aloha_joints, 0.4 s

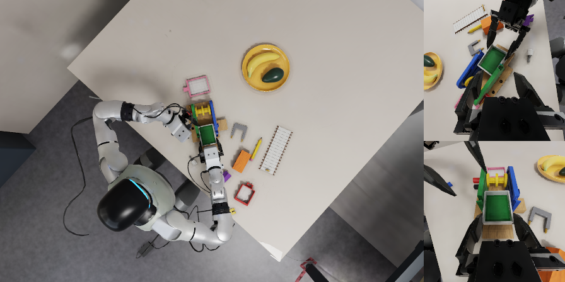R joints -36 -57 59 -18 60 16 3, 289 -24 70, 48 73 -49, 83 -55 0, 60. L joints -50 69 -51 -23 -36 29 -43, 273 48 116, 21 -68 -71, -96 1 -29, 61. Camera 266 -65 1327, 3 3 -100, 71 -70 0
[-0.875, 1.207, -0.882, -0.406, -0.625, 0.499, -0.745, 0.74, -0.621, -1.002, 1.029, -0.313, 1.040, 0.275, 0.055, 0.73]

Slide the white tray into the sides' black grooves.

[-0.875, 1.207, -0.882, -0.406, -0.625, 0.499, -0.745, 0.73, -0.661, -0.948, 1.030, -0.277, 1.055, 0.310, 0.040, 0.22]
